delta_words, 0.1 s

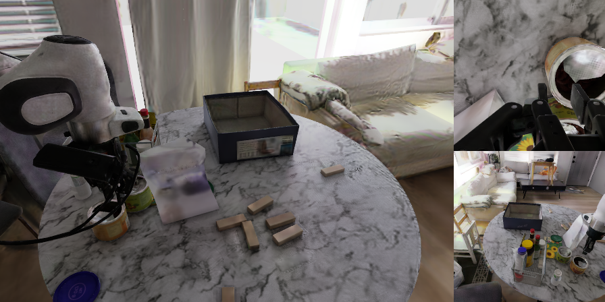R -247 454 470, 0 100 0, -96 0 27, 28. Camera 571, 0 57 82, 100 -1 0

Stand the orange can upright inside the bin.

R down 12 away 2 cw 1 open 1
